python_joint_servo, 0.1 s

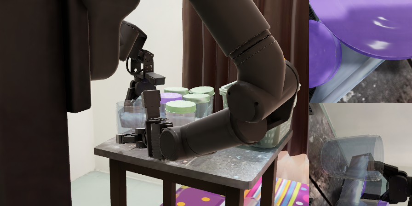R joints -8 -36 71 -96 -21 -12 -15, 321 77 37, 62 74 -26, 77 -64 0, 108. L joints -76 28 -106 -61 -1 8 -60, 532 208 7, 0 0 -100, -89 45 0, 90. Camera -621 -570 405, 82 52 -23, 53 -85 0
right.servo_j([-0.148, -0.624, 1.233, -1.676, -0.370, -0.214, -0.268])
right.gripper.move(0.108)
left.servo_j([-1.321, 0.494, -1.846, -1.063, -0.015, 0.135, -1.048])
left.gripper.move(0.090)

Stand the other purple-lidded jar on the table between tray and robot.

left.servo_j([-1.346, 0.521, -1.842, -1.122, -0.013, 0.161, -1.071])
left.gripper.move(0.108)
